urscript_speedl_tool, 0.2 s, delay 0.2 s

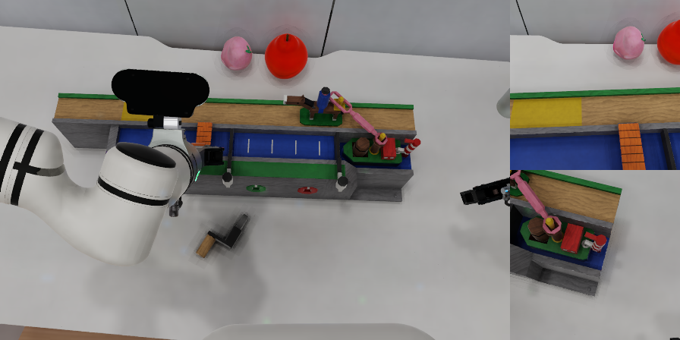R 329 600 209, -6 98 20, 96 0 27, 39. L -87 606 278, 2 86 51, 100 -1 -4, 22. Camera 771, 0 93 38, 100 0 0

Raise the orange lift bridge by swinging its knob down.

speedl(in_tool([0.000, 0.000, 0.000, 0.00, 0.00, 0.00]), a=5) # right
rq_move(93) # right
speedl(in_tool([-0.069, -0.001, -0.014, 0.00, 0.00, 0.00]), a=5) # left
rq_move(183) # left
